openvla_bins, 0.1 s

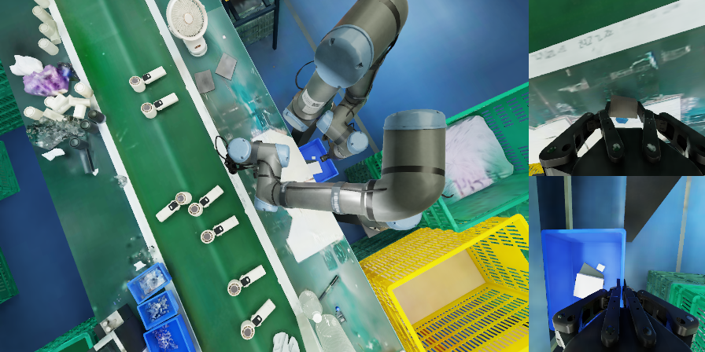R 304 -95 1159, -11 8 99, 89 -44 13, 4. L -26 -50 1054, 17 11 98, -20 -97 15, 53. Camera 1071, 0 -15 -99

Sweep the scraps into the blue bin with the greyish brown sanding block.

128 128 128 128 128 128 0 130 128 130 128 128 128 37
